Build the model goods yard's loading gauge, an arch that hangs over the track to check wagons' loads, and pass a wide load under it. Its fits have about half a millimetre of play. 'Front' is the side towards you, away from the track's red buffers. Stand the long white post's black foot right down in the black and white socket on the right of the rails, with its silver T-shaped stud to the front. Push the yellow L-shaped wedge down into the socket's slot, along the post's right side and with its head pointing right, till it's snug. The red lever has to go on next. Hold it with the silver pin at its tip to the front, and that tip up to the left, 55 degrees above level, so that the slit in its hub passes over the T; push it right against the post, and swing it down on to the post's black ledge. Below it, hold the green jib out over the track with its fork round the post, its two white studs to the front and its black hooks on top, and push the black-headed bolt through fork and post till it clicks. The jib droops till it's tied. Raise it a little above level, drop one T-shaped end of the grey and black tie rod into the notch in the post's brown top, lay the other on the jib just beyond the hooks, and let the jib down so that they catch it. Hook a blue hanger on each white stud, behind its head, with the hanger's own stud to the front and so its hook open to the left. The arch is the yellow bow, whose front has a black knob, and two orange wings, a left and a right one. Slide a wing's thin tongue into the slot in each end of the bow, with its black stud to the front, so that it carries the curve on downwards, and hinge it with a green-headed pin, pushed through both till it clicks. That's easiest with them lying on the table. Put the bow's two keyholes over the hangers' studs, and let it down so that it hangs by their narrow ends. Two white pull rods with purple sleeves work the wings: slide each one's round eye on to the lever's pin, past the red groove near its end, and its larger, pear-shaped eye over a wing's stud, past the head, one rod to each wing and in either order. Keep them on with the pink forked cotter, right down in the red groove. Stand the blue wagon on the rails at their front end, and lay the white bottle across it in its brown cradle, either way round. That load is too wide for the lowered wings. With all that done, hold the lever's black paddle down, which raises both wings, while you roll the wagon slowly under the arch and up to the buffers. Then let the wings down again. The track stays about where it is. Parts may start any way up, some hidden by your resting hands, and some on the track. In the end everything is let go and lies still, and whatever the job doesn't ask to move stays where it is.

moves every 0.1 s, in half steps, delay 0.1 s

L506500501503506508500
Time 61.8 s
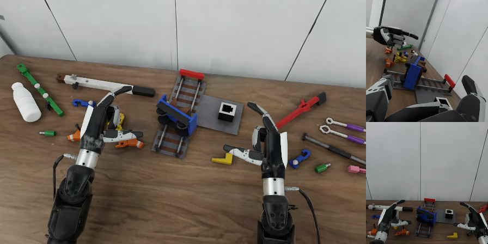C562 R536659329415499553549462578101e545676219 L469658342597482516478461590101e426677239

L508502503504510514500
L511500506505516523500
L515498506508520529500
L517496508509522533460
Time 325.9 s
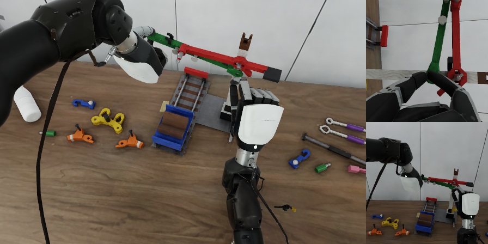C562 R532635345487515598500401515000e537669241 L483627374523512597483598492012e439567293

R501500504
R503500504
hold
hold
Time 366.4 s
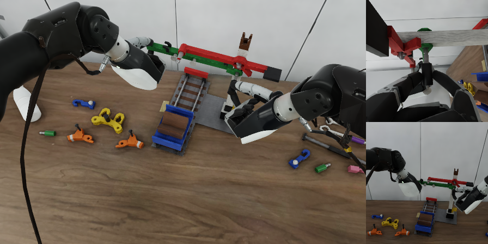C562 R528634338435506576503600495014e581569266 L482636373524516596500599484012e433574295

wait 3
R500498502
R501498504
R501500506
R501500508
R501500510
R501500510
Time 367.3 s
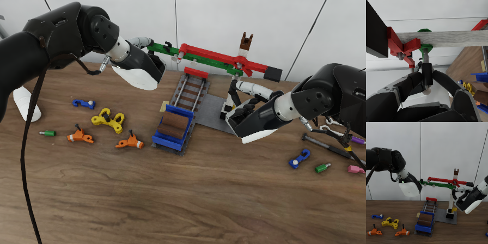C562 R528635339435507575504600494014e581569266 L482636373524516596500599484012e433574295

R501498510
R501498508
R501500508
R501498508
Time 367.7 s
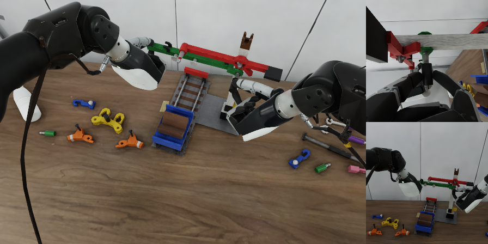C562 R529635340435507575504600495014e580570267 L482636373524516596500599484012e433574295

R501500510
R501500510
R501498510
R501498510
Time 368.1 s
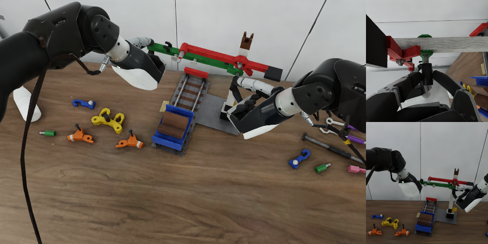C562 R529635341434507575504600495014e580571267 L482636373524516596500599484012e433574295

R501498510
R501500510
R500500500500500500491
hold
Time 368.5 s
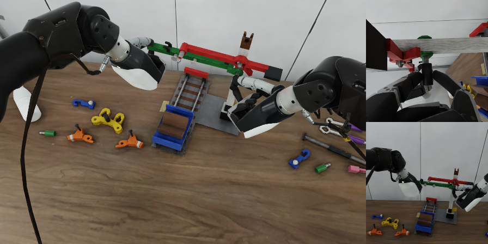C562 R529635341434507575504600494014e579571268 L482636373524516596500599484012e433574295

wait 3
R500500502
R501498504
R501498504
R501498508
R501498510
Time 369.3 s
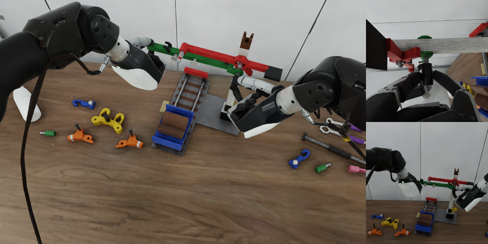C562 R529635341434507575504600494014e579571268 L482636373524516596500599484012e433574295

R500500500
R500500500500500500491
R500500498
hold
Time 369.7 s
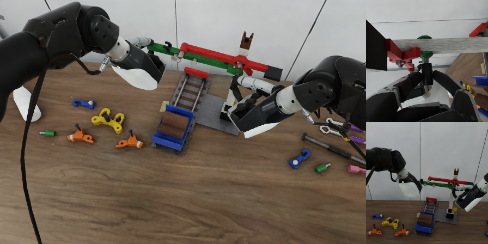C562 R529635341434507575504600494014e579571268 L482636373524516596500599484012e433574295

hold
R500498500
R500500502
hold
R501500504
hold
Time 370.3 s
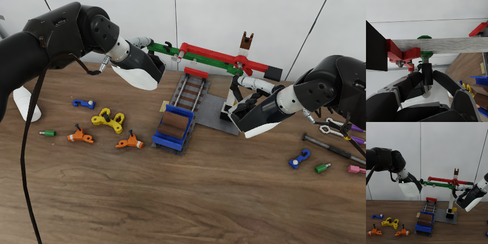C562 R529635341433508574504600494014e579571268 L482636373524516596500599484012e433574295

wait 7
R502498502
hold
hold
hold
hold
hold
hold
R502498500
hold
hold
hold
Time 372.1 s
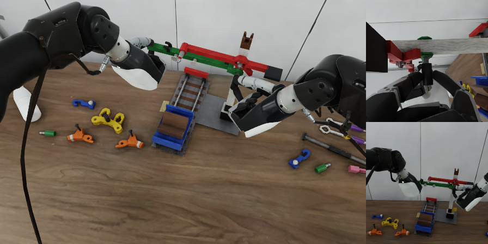C562 R530635342434508574504600494014e579571268 L482636373524516596500599484012e433574295

hold
R500500500
R500500500
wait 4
R498500502
R499502504
R501502504
hold
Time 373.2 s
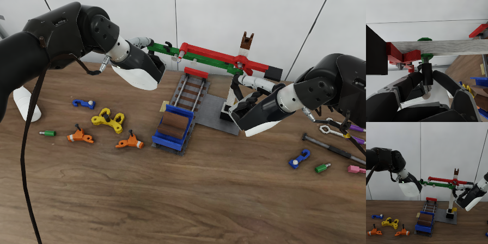C562 R530635342434508574505600494014e579571268 L482636373524516596500599484012e433574295

hold
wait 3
R498500502
R499500504
R499502504
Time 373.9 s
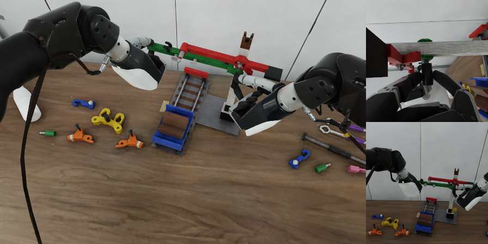C562 R530635343434508574505600493014e579572268 L482636373524516596500599484012e433574295

R499502504
hold
hold
R498502498
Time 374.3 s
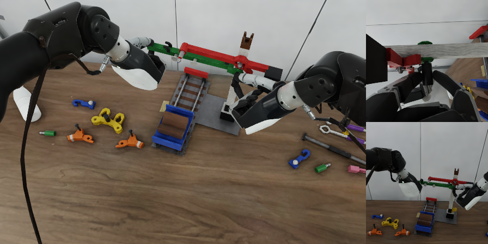C562 R530635344434508575504600494014e579573269 L482636373524516596500599484012e433574295

R498502498
R498502498
R498502498
hold
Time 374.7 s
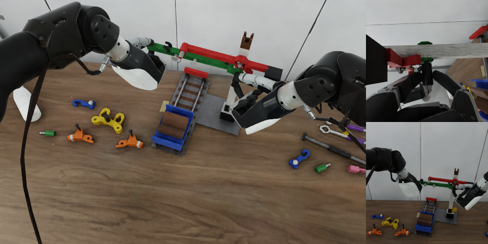C562 R530635344434508575504600494014e579573269 L482636373524516596500599484012e433574295

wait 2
R500500502
R501500504
R501500506
R501500506
R503500508
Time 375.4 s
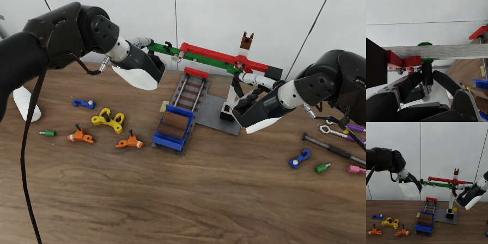C562 R530635344434508574505600493014e580575269 L482636373524516596500599484012e433574295

R503500506
R503500508
R500500500
R500500500500500500491
